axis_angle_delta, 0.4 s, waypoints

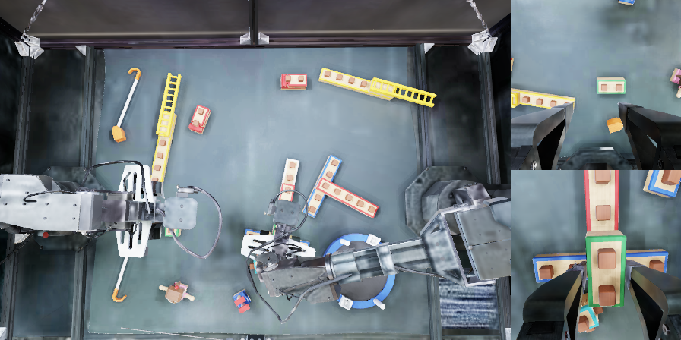R -67 -54 56, 25 -9 -97, -21 -98 3, 31. L -3 182 204, 0 -17 -99, -100 1 -1, 43. Camera 0 -7 853, 11 1 -99, 0 -100 -1

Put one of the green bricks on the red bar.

right position: 0.3 1.1 -0.1; rotation: 0.82 -0.55 -0.14 1.2; gripper: 0.0
left position: 0.0 0.0 0.0; rotation: -0.85 -0.14 -0.51 0.1; gripper: 4.4
